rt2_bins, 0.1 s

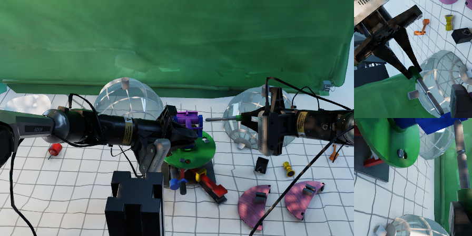R 451 -154 153, 56 73 -39, 51 7 86, 14. L 374 -26 155, 29 -89 -34, -4 35 -94, 9. Camera -228 -36 718, 76 5 -64, 6 -100 0

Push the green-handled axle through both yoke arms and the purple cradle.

0 127 129 129 129 132 127 238 128 128 128 127 128 128 255
